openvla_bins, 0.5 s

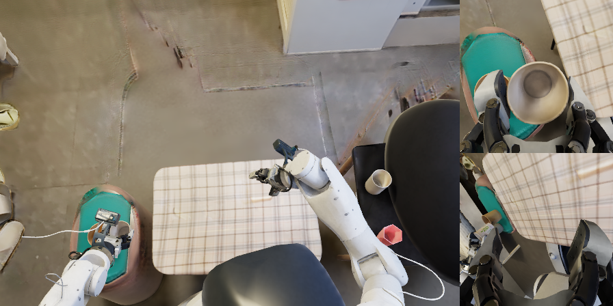R 100 95 1216, -50 18 85, 80 48 37, 82. L -356 251 1236, 15 -36 92, 97 22 -7, 71. Camera 1375, -1 -41 -91

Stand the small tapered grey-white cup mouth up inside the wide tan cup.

128 128 128 128 128 128 168 104 134 126 116 129 122 141
